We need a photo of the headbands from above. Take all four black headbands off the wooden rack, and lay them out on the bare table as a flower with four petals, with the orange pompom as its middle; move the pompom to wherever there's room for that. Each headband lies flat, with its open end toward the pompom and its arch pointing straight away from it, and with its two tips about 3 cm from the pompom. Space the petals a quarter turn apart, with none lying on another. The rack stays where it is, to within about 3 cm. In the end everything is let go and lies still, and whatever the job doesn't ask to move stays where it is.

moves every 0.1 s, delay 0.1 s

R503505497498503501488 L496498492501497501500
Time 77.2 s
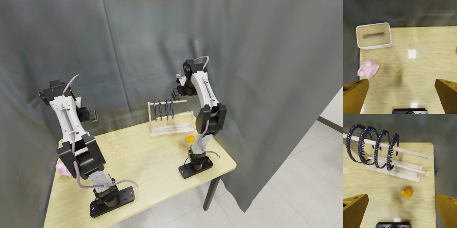C538 R520615436481587545592499539094 L394617384481588544593501538094

R506511495497507501488 L492495483501493502500
R511523492493514502494 L483495468500486502500
R515530491491521504500 L476494455500480503500
R521542491488531505500 L468498443498473503500
R525553490485537505500 L463502436496469503500
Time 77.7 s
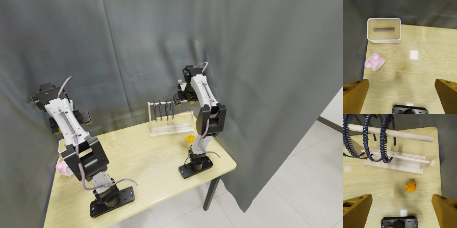C538 R523628432486593535597505524083 L386616372472588539583502556094

R527561487483543504500 L464505436495469503500
R527564486483546503500 L467506439494471502500
R526561484484547502500 L474504448495476502500
R526558482485547502500 L479501456496480502500
R522553485487543501500 L485500467497485502500
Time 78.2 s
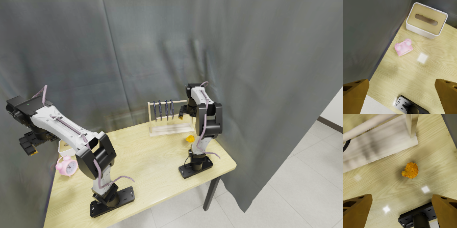C538 R533656424497599511595506469083 L372619349459589519555507583094

R517550487487538500500 L488500475498489503500
R510542494489531499500 L493500485499494502500
R506536499491525499500 L496499492499497502500
R503523505496519499500 L498498496
R502514507500514499500 L499498497
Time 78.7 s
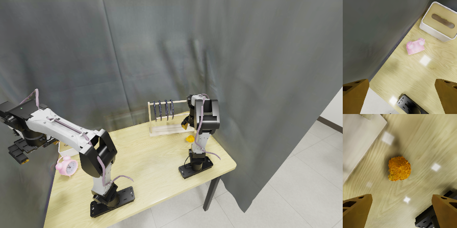C538 R536673420499600495578498438083 L369619343457589514547509588094

R502506506502510499500 L499498497
R502503504501506499500 L499498497
R502502502500504499500 L499498498
R502501503501503499500 L500498498
R502501503 L500498499
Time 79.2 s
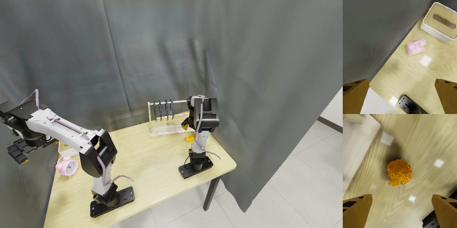C538 R536675421499600496574498432083 L369619343456589513547510588094

R502501503
R502501502
R502500501
hold
hold
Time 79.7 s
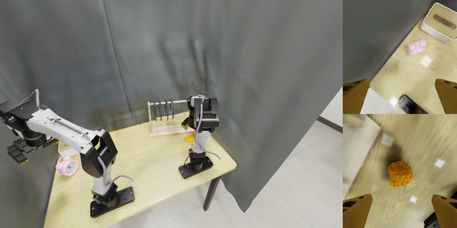C538 R536675422499600497573498431083 L369619343456589513547510588094

R501510500498500500500
R501519499497500500500
R502529498496500500500
R502532499
R502529500
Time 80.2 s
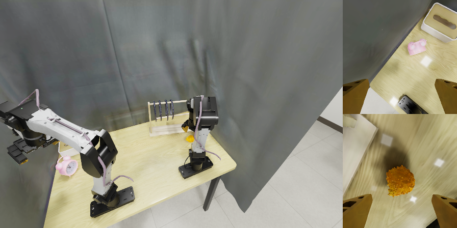C538 R537683423500600495572497431083 L369619343456589513547510588094

R502525500499499500500
R501517502501499500500
R501512503502499500500
R501506502
R501502500
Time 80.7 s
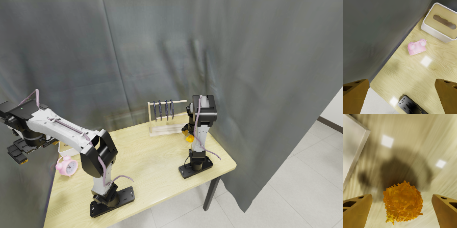C538 R537691424500600497571498430083 L369619343456589513547510588094

hold
hold
hold
R500500499499498500460
R500501499499498500460
R500500500500498500460
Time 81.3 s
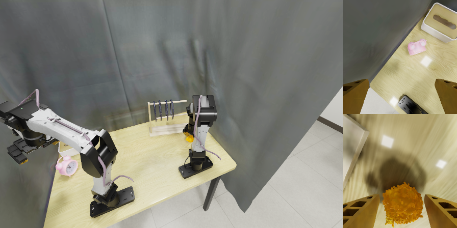C538 R537691424500600497572498430044 L369619343456589513547510588094

R500499500500499500478
R500499500500499500488
R500499500500500500488
R500499500500500500488
hold
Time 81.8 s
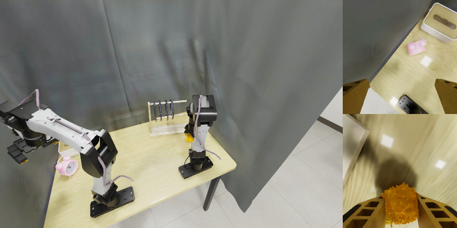C538 R537691424500600497572498431035 L369619343456589513547510588094

R499491502502500500490
R499482504504500500490
R493475505505499500490
R486470508508499500490
R474471507509498501490
R464473503508499501490
R458477499506500502490
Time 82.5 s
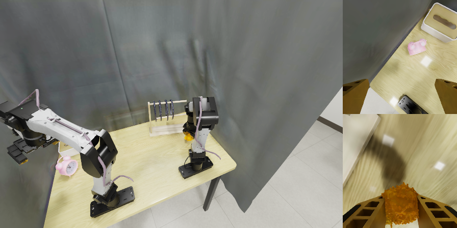C538 R531684421500600499576499435035 L369619343456589513547510588094

R456480498505502502490
R457484497504503501490
R458487497504503501490
R457493495503503500490
R456498492501503499490
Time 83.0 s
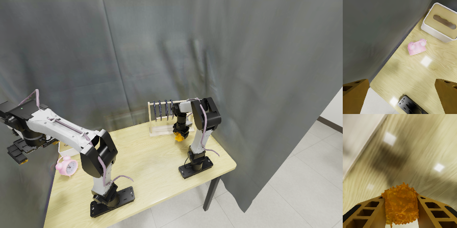C538 R515681417501600500580500440035 L369619343456589513547510588094

R454504487499501499490
R452507485499499500490
R454504481499498501490
R453500480500497503490
R455496477501497504490
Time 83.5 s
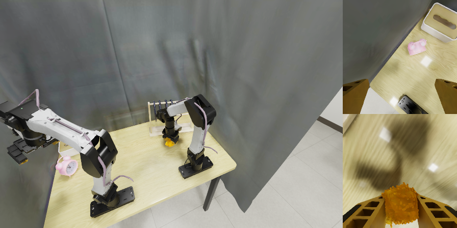C538 R499685407506600496585493448035 L369619343456589513547510588094

R456494474501498504490
R457495471500499503490
R458496468500499503490
R461498465500500503490
R462499464499500503490
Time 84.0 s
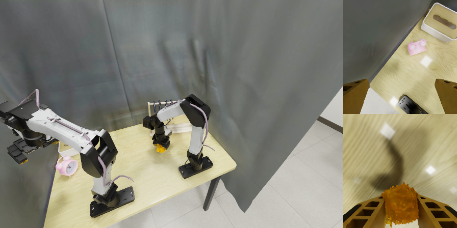C538 R486685395507600497590493457034 L369619343456589513547510588094

R463500465500501503490
R463501465500501503490
R466501467500501503490
R468502469500501504490
R474504476500502504490
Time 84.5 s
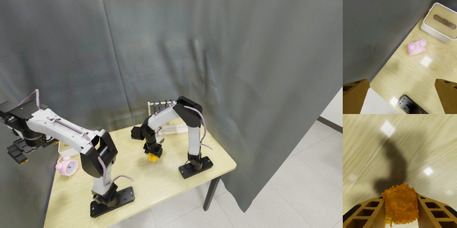C538 R475687382508600499592492463034 L369619343456589513547510588094

R479506481500503504490
R483507488499503504490
R485508492499503505490
R490505494499502503490
R495504493
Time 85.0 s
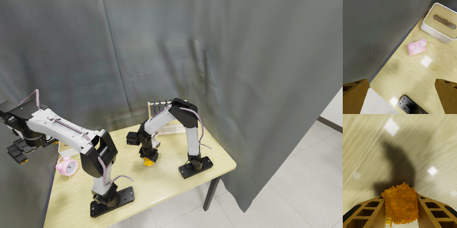C538 R470690379503600500592497462034 L369619343456589513547510588094

R498503492
R498502493
R498501493
R498501493
R498501494
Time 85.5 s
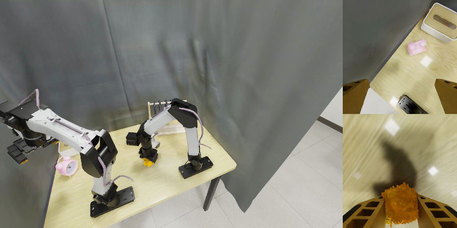C538 R470691378504600500592496461034 L369619343456589513547510588094

R498501496
R498501498
hold
hold
hold
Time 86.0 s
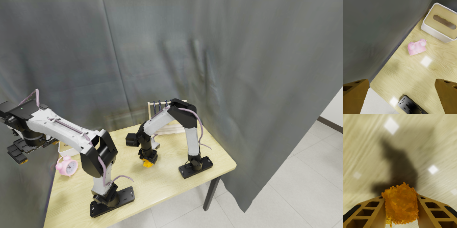C538 R470691377504600499592496461034 L369619343456589513547510588094

hold
R498497501500500501540
R498495501501500502540
R496486501501500503524
R495478502501500504500
R495465506501502507500
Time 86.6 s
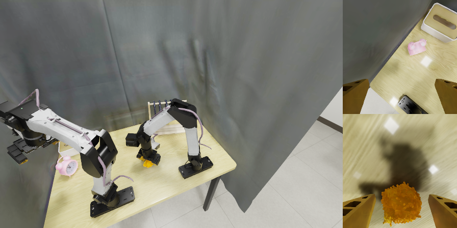C538 R470691377504600498592496461074 L369619343456589513547510588094

R494454510501505509500
R500447520499511511500
R507445530498516511500
R520444541496524511500
R527443546495528511500
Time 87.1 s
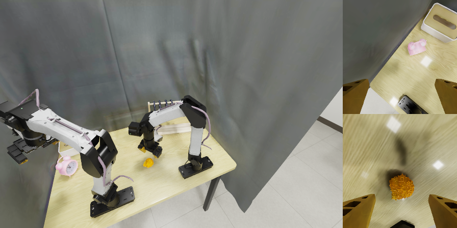C538 R474674384496600496585501447074 L369619343456589513547510588094

R533445548494532510500
R536448546494532510500
R537452543494532511500
R539454540495531511500
R540456536496530512500
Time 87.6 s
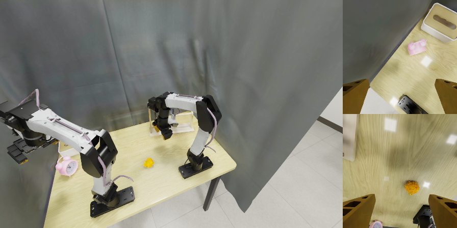C538 R491656404486599492549500413074 L369619343456589513547510588094

R540458532497528512500
R540463528499525514500
R539468526500522515500
R540482522501517515500
R539493520502514515500
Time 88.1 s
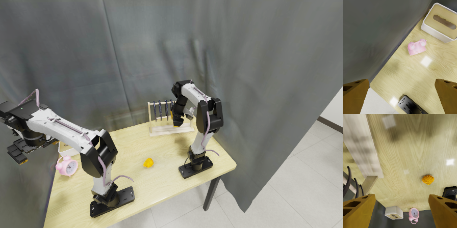C538 R510645418469595496507498400074 L369619343456589513547510588094

R533502518504509516500
R526510517504506518500
R513511525508502523500
R502509532511500527500
R490502533514498529500
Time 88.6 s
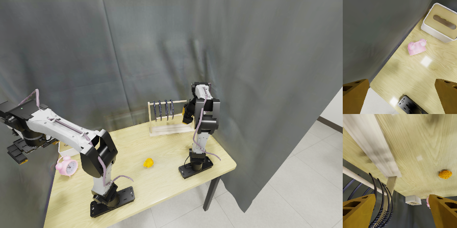C538 R521649430448585509491504401074 L369619343456589513547510588094

R482495530515497530500
R479491522514496525500
R479491515511496521500
R483494508507498514500
R486498504503499510500
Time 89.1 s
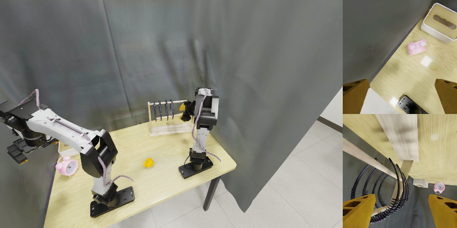C538 R516649441428566521490520403074 L369619343456589513547510588094

R490500499500499506500
R493499497499499505500
R496500497499500503500
R497500497499500503500
R497500497
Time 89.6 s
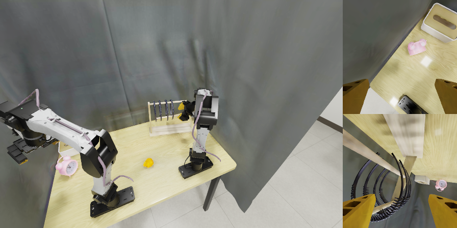C538 R514649442426563522489520403074 L369619343456589513547510588094

R498500497
R498499497
R499499498
hold
hold
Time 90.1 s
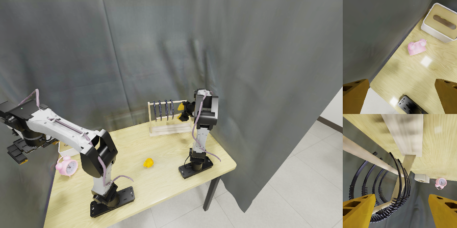C538 R513649441424562521489519402074 L369619343456589513547510588094

hold
hold
R496502500501500500460
R492504500502500499460
R484509502502500499473
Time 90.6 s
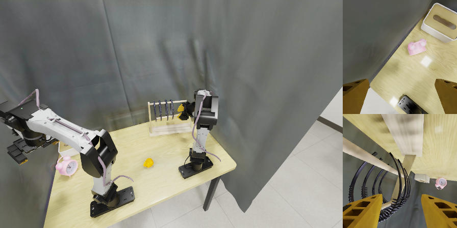C538 R512651442424561521489520403035 L369619343456589513547510588094

R480512504501501499492
R481515505
R484516505498504498500
R489513506499504498500
R492510505498504498500
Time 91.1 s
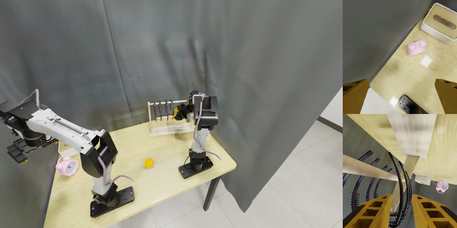C538 R504656444423560523490525404027 L369619343456589513547510588094

R497506504498504498500
R500504503498503498500
R501504501499503498500
R501503502500502497500
R502502501500502497500
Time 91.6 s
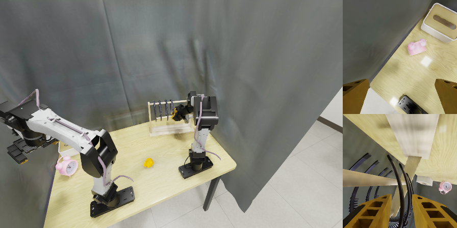C538 R503657444424560524488523404027 L369619343456589513547510588094

R502501502
R502500502
hold
R500498501
R500498501
